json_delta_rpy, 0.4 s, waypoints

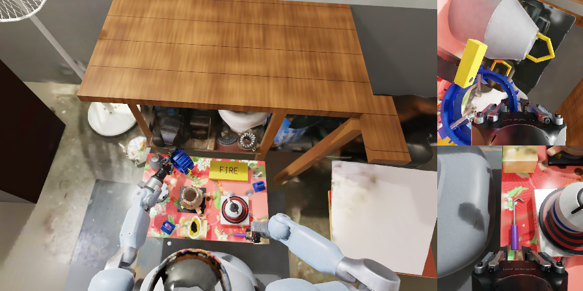R 252 -185 40, -1 35 -94, 100 0 -1, 26. L 631 208 114, 91 -35 -20, 33 37 87, 22. Camera 75 -31 1362, 45 1 -89, 6 -100 2

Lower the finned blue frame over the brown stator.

{"right": {"position": {"x": 0.1, "y": 0.2, "z": 0.0}, "rotation": {"roll": 0.0, "pitch": 0.1, "yaw": 0.0}}, "left": {"position": {"x": 1.0, "y": -2.5, "z": 4.6}, "rotation": {"roll": -0.1, "pitch": -0.2, "yaw": 0.0}, "grip": 0.00}}
